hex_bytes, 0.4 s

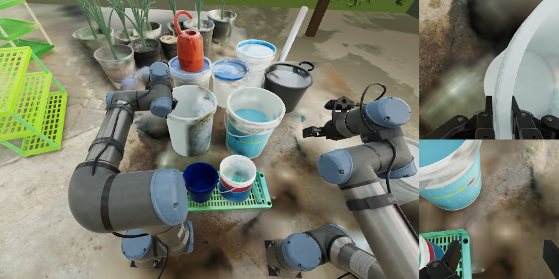R 444 533 473, 3 86 50, 100 0 -5, 88. L -206 639 698, -10 96 26, 71 -12 69, 19. Camera 976, 2 77 64, 100 -3 0

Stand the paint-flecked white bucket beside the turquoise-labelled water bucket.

8008008008008008000017F97FC81D800800800FEB
